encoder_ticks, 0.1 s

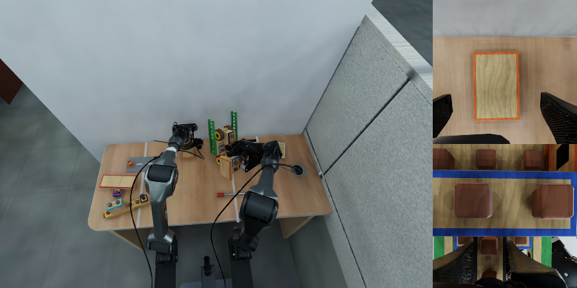R joints -24 89 -63 57 65 105, 366 -126 201, 50 62 -61, -58 76 29, 31. L joints -14 118 -90 4 52 -16, 459 78 58, 27 -1 -96, 4 -100 2, 98. Camera -173 -37 1026, 56 -3 -83, -4 -100 0
1777,3063,1327,2701,2792,3239,31,1890,3392,1021,2094,2644,1867,98

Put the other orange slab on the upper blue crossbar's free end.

1777,3063,1327,2701,2792,3239,0,1893,3435,1032,2097,2603,1870,99
